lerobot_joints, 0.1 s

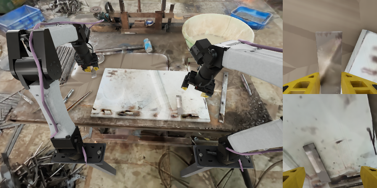R joints 21 82 59 -58 1 43, 249 -198 99, 14 4 -99, -38 -92 -9, 68. L joints 2 115 90 -57 -1 -14, 413 306 71, 15 2 -99, 28 -96 2, 24. Camera -124 8 607, 57 4 -82, 3 -100 -3
{"right_j1.pos": 20.6, "right_j2.pos": 81.8, "right_j3.pos": 58.5, "right_j4.pos": -58.4, "right_j5.pos": 0.7, "right_j6.pos": 43.3, "right_grip.pos": 72, "left_j1.pos": 2.0, "left_j2.pos": 114.7, "left_j3.pos": 90.4, "left_j4.pos": -57.1, "left_j5.pos": -0.8, "left_j6.pos": -14.2, "left_grip.pos": 25}

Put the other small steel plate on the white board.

{"right_j1.pos": 13.8, "right_j2.pos": 83.7, "right_j3.pos": 61.5, "right_j4.pos": -60.2, "right_j5.pos": 2.0, "right_j6.pos": 50.8, "right_grip.pos": 73, "left_j1.pos": -0.6, "left_j2.pos": 108.8, "left_j3.pos": 86.6, "left_j4.pos": -57.7, "left_j5.pos": -1.4, "left_j6.pos": -14.7, "left_grip.pos": 0}
